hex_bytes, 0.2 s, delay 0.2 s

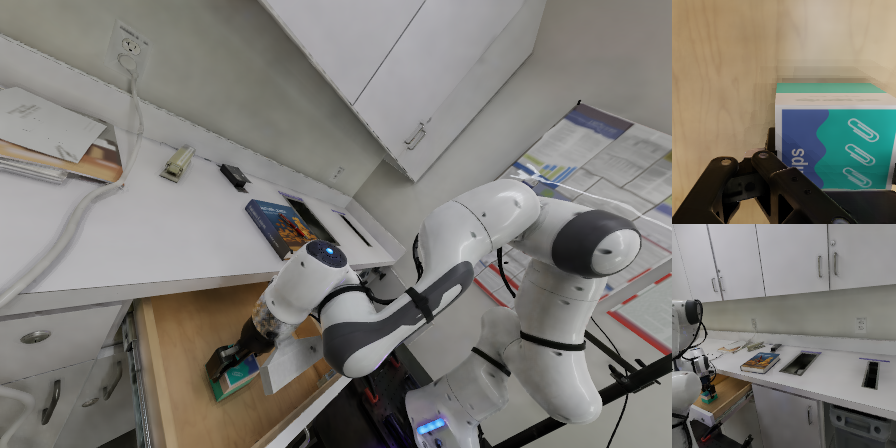R 93 483 303, 1 100 1, -67 1 -74, 70. Camera 356, 22 29 93, 80 -60 0

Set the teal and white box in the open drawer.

803803803800800800A83
